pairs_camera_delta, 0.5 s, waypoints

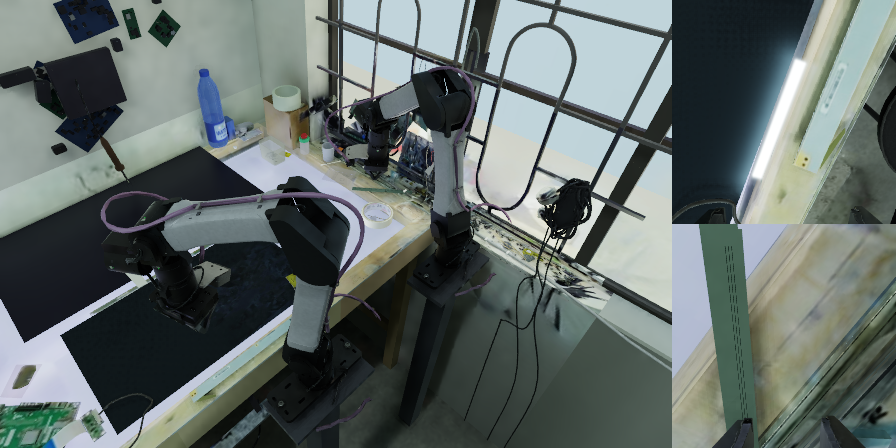R 117 -153 1328, 0 55 83, 9 -83 55, 22. L -265 185 822, 0 73 68, 90 29 -32, 39. Camera 856, 0 -73 -69

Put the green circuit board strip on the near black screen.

R: position x=+8 y=+9 z=-7 rotation rx=-10.0 ry=-2.0 rz=+0.3 grip=+14 | L: position x=+0 y=+0 z=+0 grip=+1
